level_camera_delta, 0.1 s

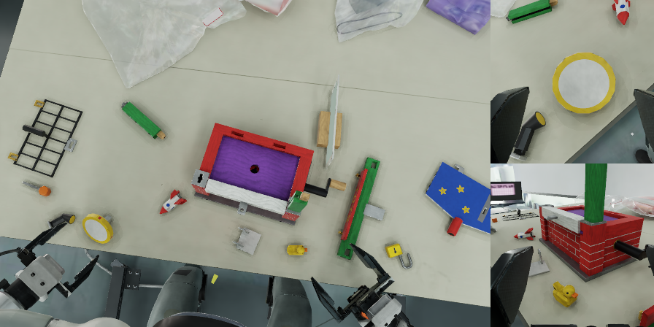R 152 741 8, -64 -13 76, 77 -2 64, 82. L -298 773 46, 53 45 72, 67 29 -68, 76. Camera 837, 0 97 24, 100 0 0

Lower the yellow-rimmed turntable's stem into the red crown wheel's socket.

R500500500500500500501 L502508504499500501507
